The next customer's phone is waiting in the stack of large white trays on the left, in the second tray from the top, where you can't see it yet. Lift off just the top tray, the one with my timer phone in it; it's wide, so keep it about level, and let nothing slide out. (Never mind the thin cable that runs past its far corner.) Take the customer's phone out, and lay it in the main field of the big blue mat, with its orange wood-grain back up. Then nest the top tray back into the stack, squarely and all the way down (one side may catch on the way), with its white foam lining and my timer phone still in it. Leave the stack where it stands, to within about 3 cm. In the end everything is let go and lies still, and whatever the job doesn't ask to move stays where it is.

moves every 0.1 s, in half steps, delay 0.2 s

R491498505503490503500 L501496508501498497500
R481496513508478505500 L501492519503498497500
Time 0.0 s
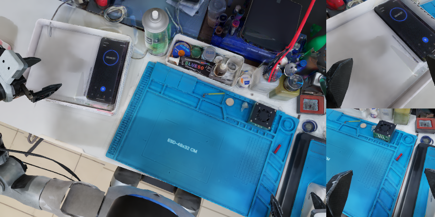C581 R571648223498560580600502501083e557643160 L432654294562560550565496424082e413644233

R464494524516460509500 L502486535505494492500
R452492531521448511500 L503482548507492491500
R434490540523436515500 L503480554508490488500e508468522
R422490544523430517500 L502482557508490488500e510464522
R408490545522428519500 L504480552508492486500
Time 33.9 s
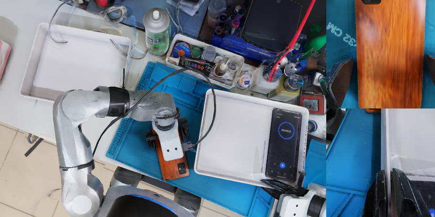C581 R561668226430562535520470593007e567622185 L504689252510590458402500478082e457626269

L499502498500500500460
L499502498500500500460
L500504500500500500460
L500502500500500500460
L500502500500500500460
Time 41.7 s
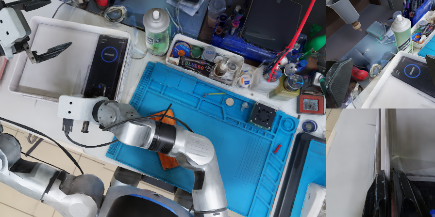C581 R445662276430564531519475595007e517635245 L450622310577537551541533415081e421624245

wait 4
R500490500496502495494
R501482497491502488494
R503474497486502486494
R504478499482504485494
R504492500485504488494
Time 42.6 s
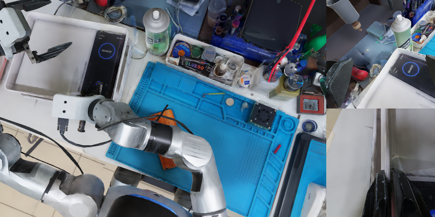C581 R444658277432567532518473595007e514631245 L450622310577537551541533415082e421624245

R505508502488504492494
R508524504492504496494
R508532504495502498494
R508530504
R505526502
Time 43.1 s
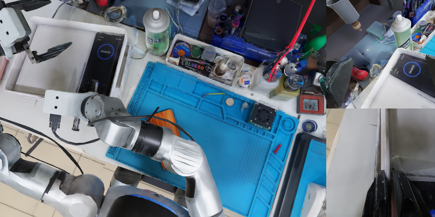C581 R444657276437572527518480596007e510626243 L450622310577537551541533415082e421624245

R503518503
R503516503
R502510510
R499508515
R498510518
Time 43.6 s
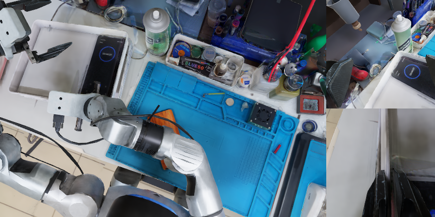C581 R444660277436572527517480596007e510628244 L450622310577537551541533415082e421624245

R499510515502502499494
R503520507505500502494
R505530502510500505494
R508536499513500506494
R508534499513500506494
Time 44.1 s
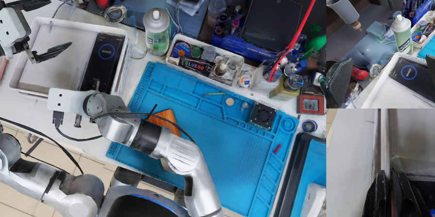C581 R443663279436571528519479596007e509630243 L450622310577537551541533415082e421624245

R508528499512498504494
R506524500510498505494
R506518500505500502494
R504514500
R504508500498500501494
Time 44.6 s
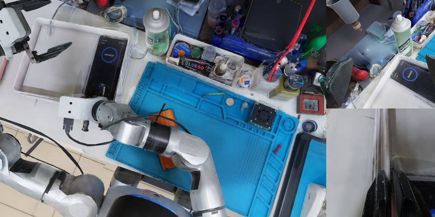C581 R444669278432565533519473594007e515638245 L450622310577537551541533415082e421624245

R504508500
R503506501
R504506500
R504506500
R504506499
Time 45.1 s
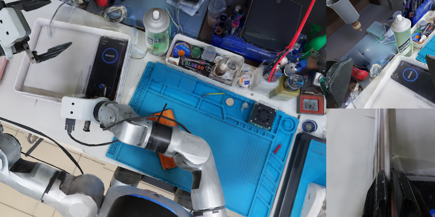C581 R444669278431565533520473594007e516639245 L450622310577537551541533415082e421624245

R502504499
hold
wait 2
R502502499499500498514
R502500499499500498506
R502498499497500499516
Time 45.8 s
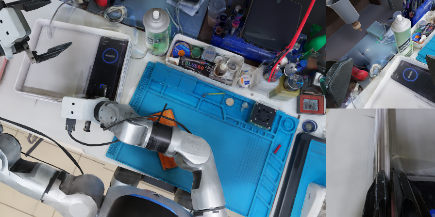C581 R444670278431565533519473594008e516639245 L450622310577537551541533415082e421624245

R502498499497502499511
R507476497498500501507
R510456492
R537440478500498511540
R560436467501498519540
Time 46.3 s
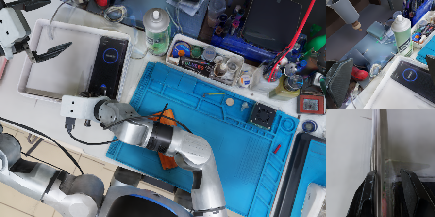C581 R445666279431564535520471594026e518639245 L450622310577537551541533415082e421624245

R572452452504496528540
R563466445507492531523
R548480452509492529510
R530482461509492524500
R507488472506492515500
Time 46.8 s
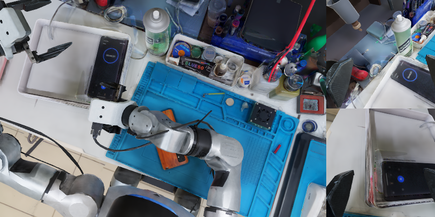C581 R461656276423550540528471591080e534642245 L450622310577537551541533415082e421624245

R498492484502494506500
R494496489
R497500493
R498502494
R498502494
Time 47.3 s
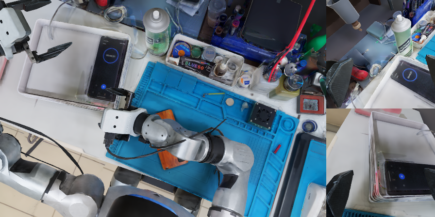C581 R463654272418541539528470591081e540647242 L450622310577537551541533415082e421624245

R499502496
hold
hold
hold
hold
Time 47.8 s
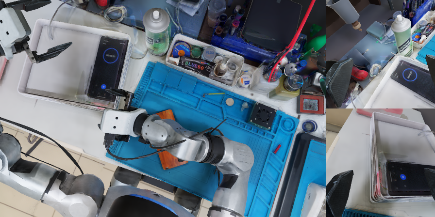C581 R463654272418542538527470591081e540647242 L450622310577537551541533415082e421624245

hold
hold
hold
hold
hold
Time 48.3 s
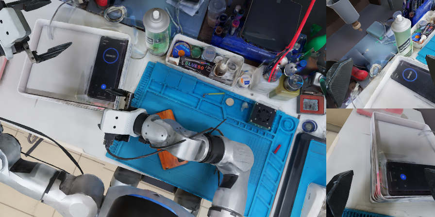C581 R463654272418542538527470591081e540647242 L450622310577537551541533415082e421624245

hold
hold
hold
hold
hold
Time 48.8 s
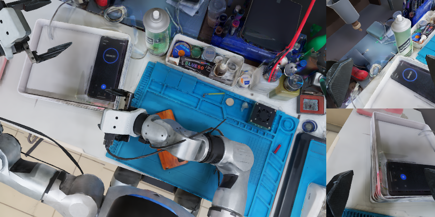C581 R463654272418542538527470591081e540647242 L450622310577537551541533415082e421624245

done
